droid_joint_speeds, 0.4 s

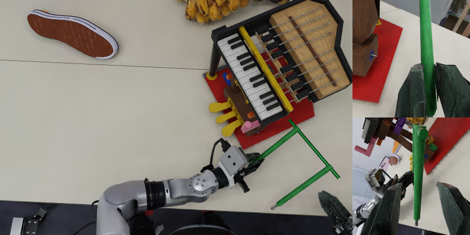R joints 33 -42 -56 -3 80 64 56, 159 -296 125, 85 50 -15, 15 -52 -84, 38. L joints -57 19 -80 2 -66 -4 18, 258 -170 74, 43 -89 -19, -86 -46 23, 12. Camera 87 38 933, 31 0 -95, -2 -100 0

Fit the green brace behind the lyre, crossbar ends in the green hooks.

[-0.15, 0.04, 0.05, -0.06, 0.08, 0.04, -0.22, 0.54, 0.00, 0.00, 0.00, 0.00, 0.00, 0.01, 0.00, 1.00]
